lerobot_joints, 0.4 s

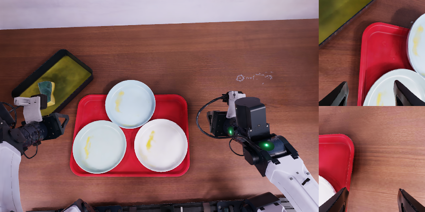R joints 13 62 34 -21 -5 18, 290 -162 120, 61 24 -76, 5 -96 -26, 48. L joints 33 78 50 -39 32 20, 295 335 125, 57 -26 -78, 1 -95 32, 47. Camera 67 27 789, 37 -1 -93, -4 -100 0
{"right_j1.pos": 12.9, "right_j2.pos": 62.1, "right_j3.pos": 34.0, "right_j4.pos": -21.5, "right_j5.pos": -5.4, "right_j6.pos": 18.0, "right_grip.pos": 50, "left_j1.pos": 33.2, "left_j2.pos": 78.0, "left_j3.pos": 49.6, "left_j4.pos": -38.7, "left_j5.pos": 32.0, "left_j6.pos": 20.0, "left_grip.pos": 50}

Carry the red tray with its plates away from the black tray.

{"right_j1.pos": 12.6, "right_j2.pos": 79.9, "right_j3.pos": 50.2, "right_j4.pos": -32.2, "right_j5.pos": -15.3, "right_j6.pos": 23.6, "right_grip.pos": 33, "left_j1.pos": 33.2, "left_j2.pos": 99.6, "left_j3.pos": 72.7, "left_j4.pos": -57.5, "left_j5.pos": 31.8, "left_j6.pos": 29.1, "left_grip.pos": 34}
